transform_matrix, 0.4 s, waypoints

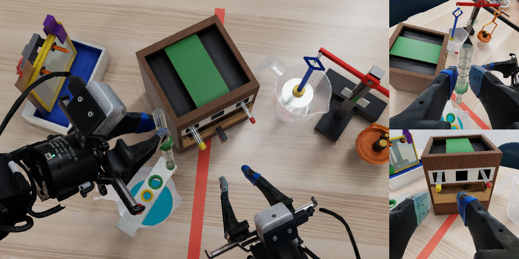R 270 -50 155, 83 55 -8, 55 -83 -4, 28. L 289 51 278, 56 -71 -43, -72 -67 17, 13. Camera 132 -12 818, 28 4 -96, 13 -99 0
right matrix: 0.089 0.550 0.831 0.270 0.016 -0.835 0.551 -0.050 0.996 -0.036 -0.083 0.155; gripper: 0.028
left matrix: 0.410 -0.721 0.558 0.289 -0.219 -0.672 -0.708 0.051 0.885 0.168 -0.434 0.278; gripper: 0.013

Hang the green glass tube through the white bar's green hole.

right matrix: 0.239 0.567 0.788 0.279 0.153 -0.823 0.546 -0.036 0.959 -0.010 -0.284 0.142
left matrix: 0.264 -0.739 0.620 0.255 -0.270 -0.673 -0.688 0.063 0.926 0.014 -0.377 0.247; gripper: 0.000
